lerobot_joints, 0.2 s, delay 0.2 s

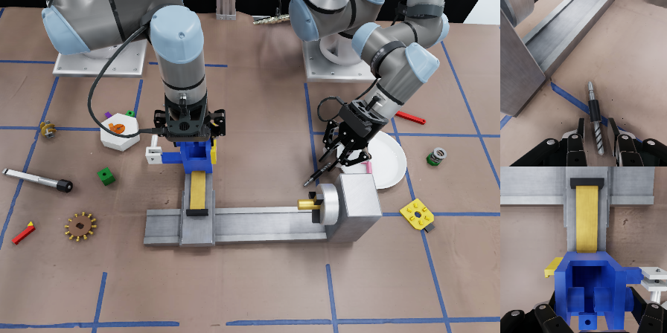R joints 111 -80 111 -123 -90 19, 432 -64 123, 0 0 -100, 3 -100 0, 77. L joints -64 -97 -148 -17 54 80, 433 260 41, 34 -48 -81, -83 -55 -2, 28. Camera 869 17 792, -49 6 -87, 2 100 5
{"right_j1.pos": 111.4, "right_j2.pos": -80.2, "right_j3.pos": 111.5, "right_j4.pos": -122.6, "right_j5.pos": -90.5, "right_j6.pos": 19.5, "right_grip.pos": 88, "left_j1.pos": -64.2, "left_j2.pos": -97.1, "left_j3.pos": -148.4, "left_j4.pos": -17.3, "left_j5.pos": 54.4, "left_j6.pos": 80.3, "left_grip.pos": 32}

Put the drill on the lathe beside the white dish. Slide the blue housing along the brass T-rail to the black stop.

{"right_j1.pos": 111.5, "right_j2.pos": -80.6, "right_j3.pos": 111.1, "right_j4.pos": -121.8, "right_j5.pos": -90.5, "right_j6.pos": 19.6, "right_grip.pos": 100, "left_j1.pos": -63.2, "left_j2.pos": -95.5, "left_j3.pos": -141.1, "left_j4.pos": -35.9, "left_j5.pos": 56.6, "left_j6.pos": 105.3, "left_grip.pos": 32}
